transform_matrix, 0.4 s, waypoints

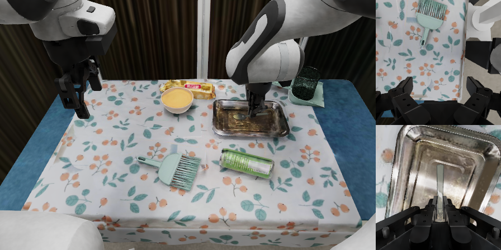R 563 -164 48, -1 1 -100, -97 -26 1, 8. L 323 246 305, -4 -1 -100, -100 -2 4, 85. Camera -72 14 657, 68 5 -73, 4 -100 -2
right matrix: 0.256 -0.967 -0.008 0.563 -0.967 -0.256 0.008 -0.164 -0.010 0.006 -1.000 0.048; gripper: 0.008
left matrix: 0.022 -0.999 -0.038 0.323 -1.000 -0.021 -0.012 0.246 0.011 0.038 -0.999 0.305; gripper: 0.085

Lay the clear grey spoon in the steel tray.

right matrix: 0.230 -0.973 -0.004 0.568 -0.973 -0.230 0.000 -0.162 -0.001 0.004 -1.000 0.034; gripper: 0.000
